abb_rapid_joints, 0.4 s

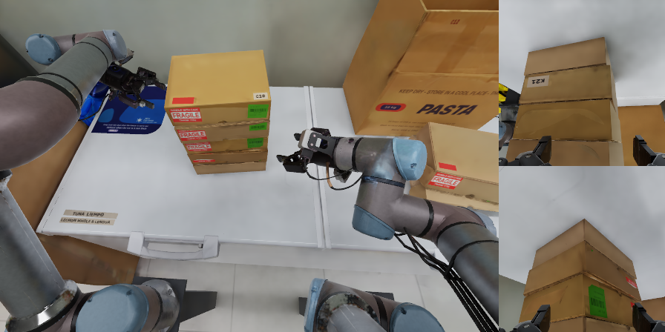R joints 77 -105 144 -156 -42 -55, 431 -62 228, 46 66 -59, -82 57 0, 87. L joints 104 -51 66 -63 -146 138, 623 364 225, -18 -90 -40, 98 -19 0, 87. Camera 63 12 769, 49 5 -87, 6 -100 -2
T_ROB_R: MoveAbsJ [77.2,-105.0,143.8,-155.8,-41.5,-55.1], vmax, fine, tool0;
T_ROB_R: g_MoveTo 86.9;
T_ROB_L: MoveAbsJ [103.5,-50.9,66.4,-63.3,-146.1,138.1], vmax, fine, tool0;
T_ROB_L: g_MoveTo 87.4;

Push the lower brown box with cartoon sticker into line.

Stop;
